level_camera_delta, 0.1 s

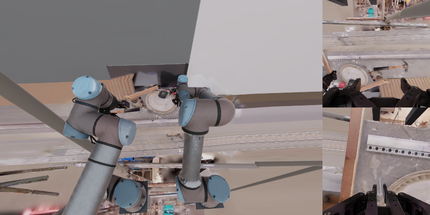R 158 908 755, 0 100 0, -98 0 -18, 16. L -239 546 438, -1 89 45, -100 0 -3, 88. Camera 967, 0 78 63, 100 0 0

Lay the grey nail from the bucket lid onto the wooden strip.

R500503501500499500501
